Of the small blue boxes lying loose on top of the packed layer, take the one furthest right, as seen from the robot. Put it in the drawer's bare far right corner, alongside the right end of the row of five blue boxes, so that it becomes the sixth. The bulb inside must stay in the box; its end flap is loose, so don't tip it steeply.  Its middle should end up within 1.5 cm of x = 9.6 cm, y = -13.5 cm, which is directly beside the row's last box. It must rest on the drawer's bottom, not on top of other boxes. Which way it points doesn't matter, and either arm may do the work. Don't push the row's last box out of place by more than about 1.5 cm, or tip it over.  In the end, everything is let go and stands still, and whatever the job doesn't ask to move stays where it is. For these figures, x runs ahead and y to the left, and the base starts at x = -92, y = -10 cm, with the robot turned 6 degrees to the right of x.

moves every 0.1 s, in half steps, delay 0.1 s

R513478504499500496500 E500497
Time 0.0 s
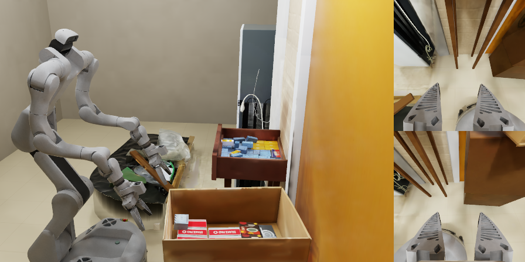C521 R444765633549587496487502401119e329658657 L461764747549587494487501401119e346658771 E500533

R527456508499500494500
R541432517499500490500
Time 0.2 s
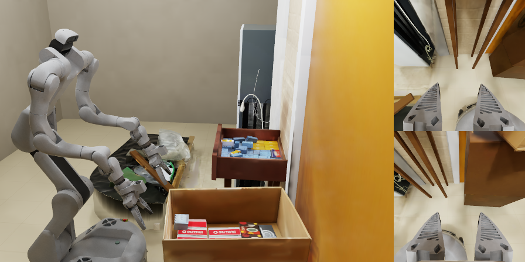C521 R446762633550586496487503401119e329658657 L461764747549587494487501401119e346658771 E500533

R549418520496500486500
R555410519496500486500
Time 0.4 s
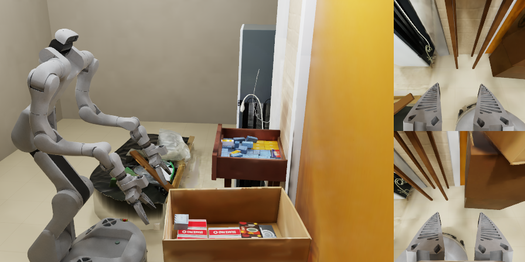C521 R450754635554584495488502401119e329658658 L461764747549587494487501401119e346658771 E500533

R551412517498502488500
R557408517498502486500
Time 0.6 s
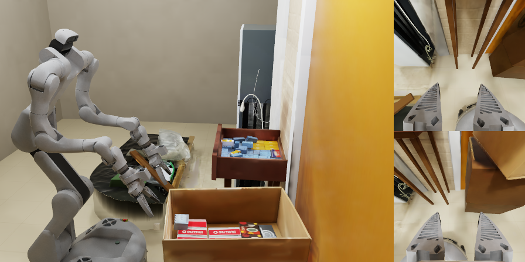C521 R455746637557582494487502401119e329658660 L461764747549587494487501401119e346658771 E500533

R561406518496500484500
R559406518496500484500
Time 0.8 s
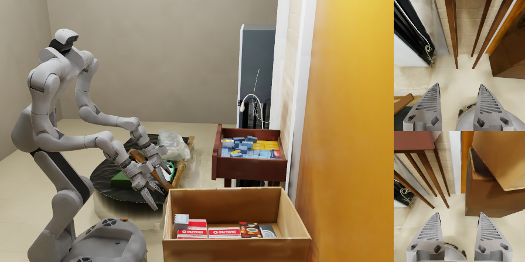C521 R461737639561579494487502401119e330657662 L461764747549587494487501401119e346658771 E500533

R559406516498500486500
R559406516498502486500
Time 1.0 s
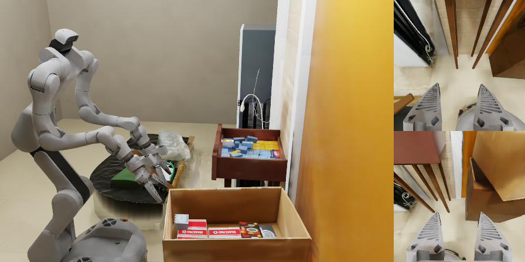C521 R466728641565576493487502401119e332657663 L461764747550587494487501401119e346658771 E500533

R561404516496502484500
R561404520498500484500
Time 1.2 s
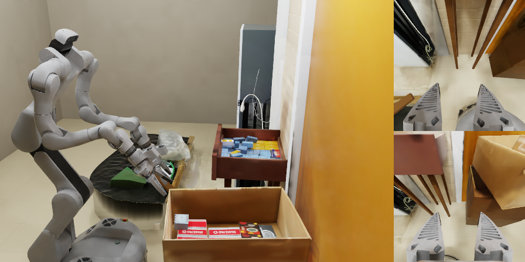C521 R472719643569572492487501401119e334657664 L461764747550587494487501401119e346658771 E500533

R561404516498500484500
R561402516496502484500
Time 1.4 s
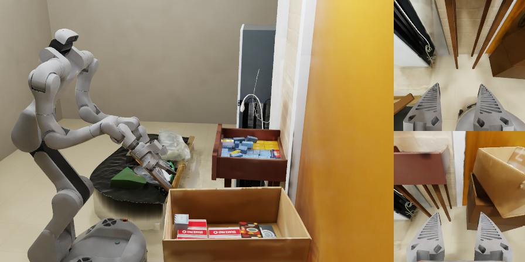C521 R478710645572569492487502401119e337656666 L461764747550587494487501401119e346658771 E500533

R559402516496502486500
R559402516498500486500e544496500
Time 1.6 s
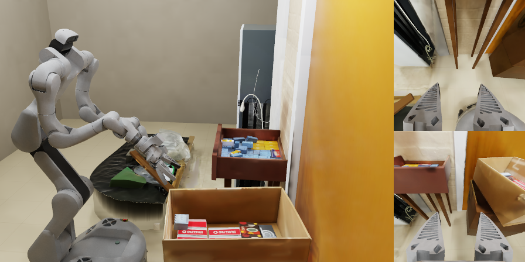C521 R483701647575565491487501401119e341656667 L461764747550587494487501401119e346658771 E500533

R561402516498500484500e544496496
R561402518498500484500
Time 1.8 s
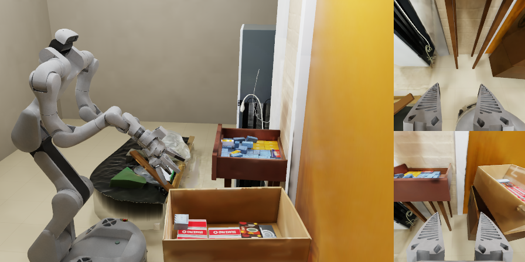C521 R489692648578561490487501401119e345655668 L461764747550587494487501401119e346658771 E500533

R561402518498500484500
R553412517498500486500
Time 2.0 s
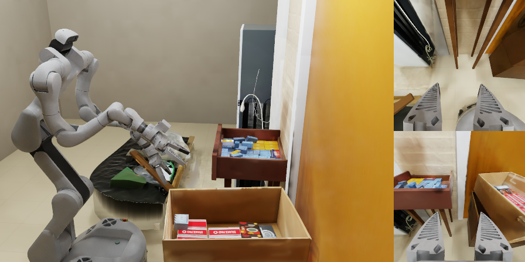C521 R495683650582557490487501401119e349655668 L461764747550587494487501401119e346658771 E500533

R546424512496502488500
R532446510497502492500
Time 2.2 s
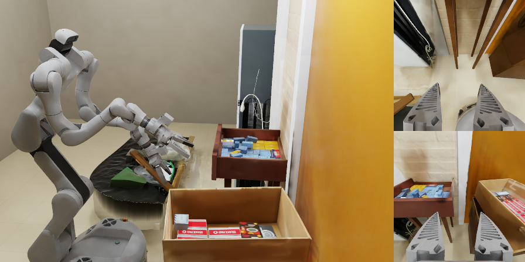C521 R500675652584553489487501401119e353654669 L461764747550587494487501401119e346658771 E500533

R523462507e523496493
R512482502e515500488
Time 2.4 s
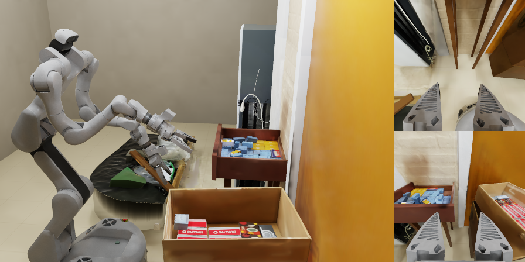C521 R503670653585551488486501401119e356653669 L461764747550587494487501401119e346658771 E500533

R506492499
hold
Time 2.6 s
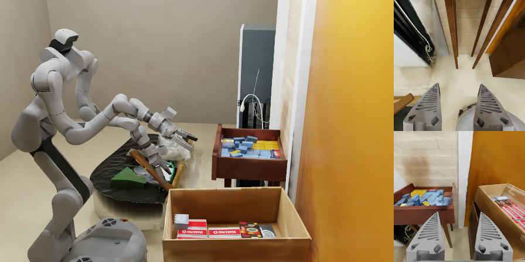C521 R504668653585551488486500401119e357653668 L461764747550587494487501401119e346658771 E500533

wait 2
B504503501
B508506501
B512509500
B515512500
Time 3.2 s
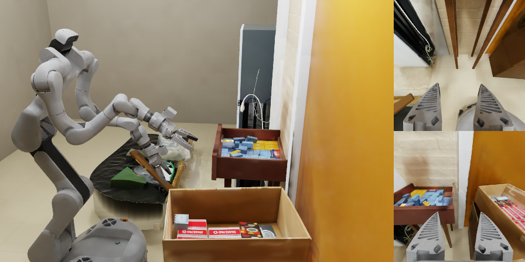C521 R504668653585551488486500401119e358653669 L462764747550587494487501401119e346658772 E500533

B517513500
B518514500
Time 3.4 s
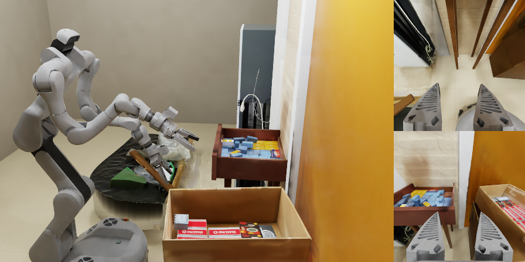C521 R506668654585551488486500401119e359653670 L463764748550587494487501401119e348658773 E500533

B518514500
B518514500
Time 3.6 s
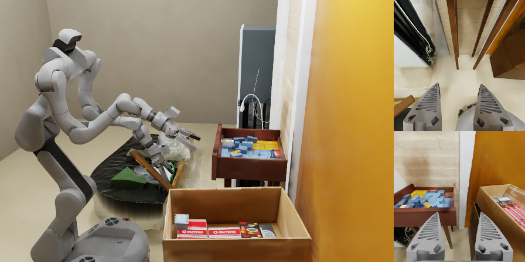C521 R508668655585551488486500401119e362653671 L466764750550587494487501401119e350658774 E500533

B519514500
B519514500
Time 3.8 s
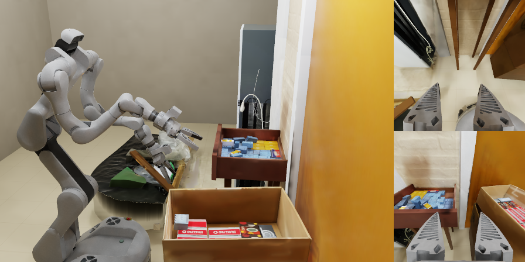C521 R510668657585551488486500401119e364653672 L468764751550587494487501401119e352658775 E500533

B519514500
B519514500
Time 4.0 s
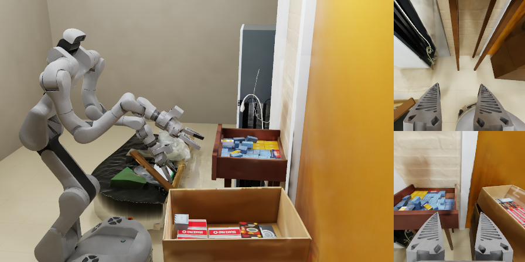C521 R512668658585551488486500401119e366653673 L470764752550587494487501401119e354658776 E500533

B518514500
B518514500
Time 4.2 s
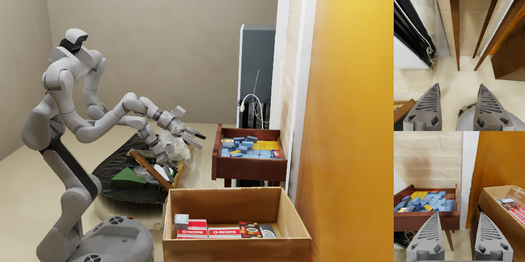C521 R515668659585551488486500401119e368653675 L472764753550587494487501401119e356658778 E500533

B518514500
B518513500
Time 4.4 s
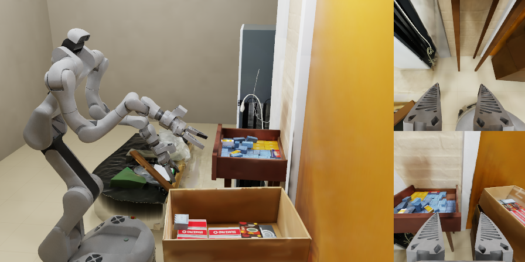C521 R517668660585551488486500401119e370653676 L474764755550587494487501401119e359658779 E500533

B518513500
B518513500
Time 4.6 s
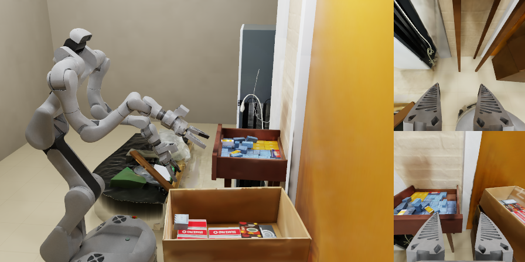C521 R519668662585551488486500401119e372653677 L476764756550587494487501401119e361658780 E500533

B518514500
B518514500
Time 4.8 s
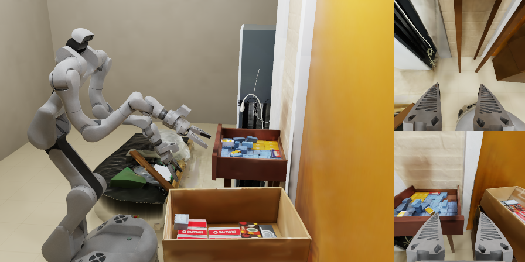C521 R521668663585551488486500401119e375653678 L479764757550587494487501401119e363658781 E500533

B519514500
B519514500
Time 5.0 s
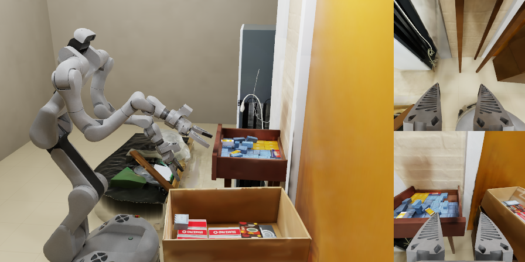C521 R523668664585551488486500401119e377653679 L481764758550587494487501401119e365658783 E500533

B519514500
B519514500
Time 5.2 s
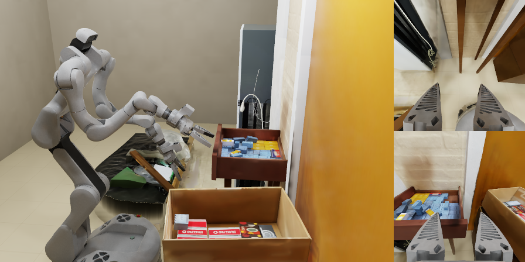C521 R525668665585551488486500401119e379653681 L483764759550587494487501401119e367658784 E500533

B518514500
B518514500
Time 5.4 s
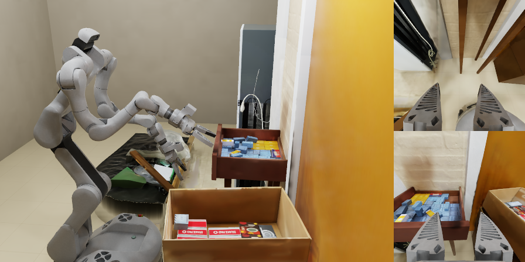C521 R528668667585551488486500401119e381653682 L485764761550587494487501401119e369658785 E500533

B518514500
B518514500
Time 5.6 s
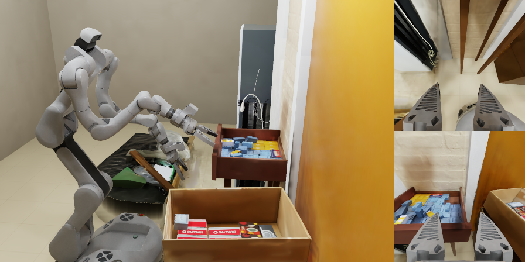C521 R530668668585551488486500401119e383653683 L487764762550587494487501401119e372658786 E500533

B518514500
B518514500
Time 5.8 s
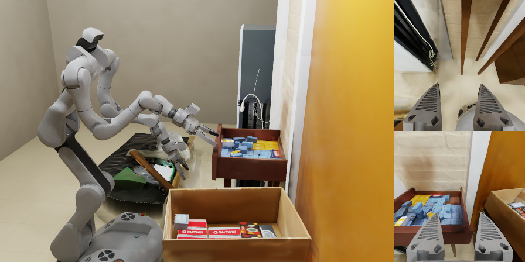C521 R532668669585551488486500401119e385653685 L489764763550587494487501401119e374658788 E500533

B519513500
B519513500
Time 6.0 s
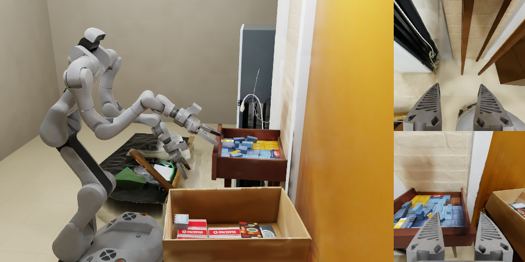C521 R534668670585551488486500401119e388653686 L492764765550587494487501401119e376658789 E500533

B519513500
B518514500
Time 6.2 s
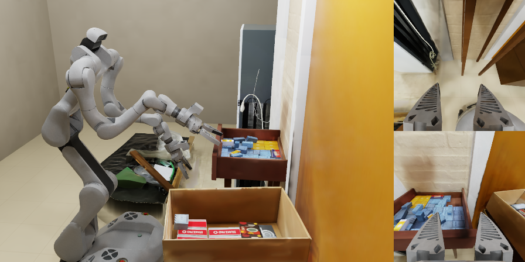C521 R536668672585551488486500401119e390653687 L494764766550587494487501401119e378658790 E500533

B518514500
B518514501
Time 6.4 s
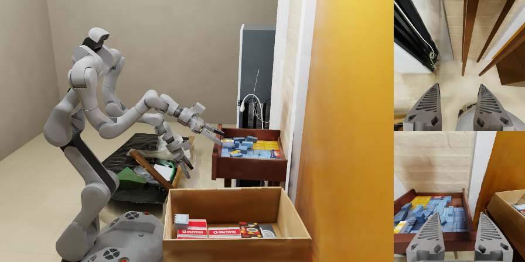C521 R538668673585551488486500401119e392653688 L496764767550587494487501401119e380658791 E500533

B518514500
B518514500
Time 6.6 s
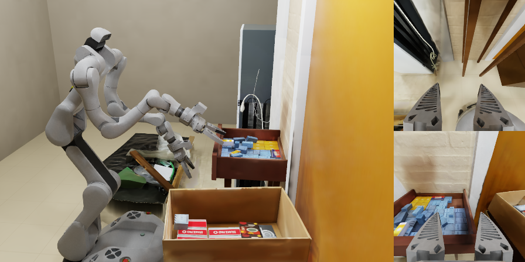C521 R541668674585551488486500401119e394653689 L498764768550587494487501401119e382658792 E500533

B519514500
B519514500
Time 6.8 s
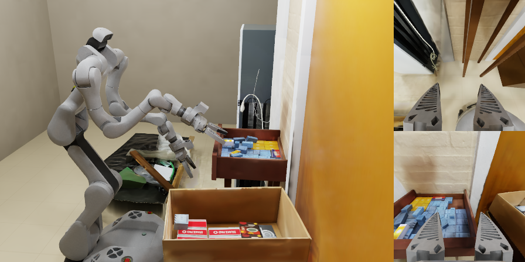C521 R543668675585551488486500401119e396653691 L500764769550587494487501401119e385658794 E500533

B519514500
B519514500
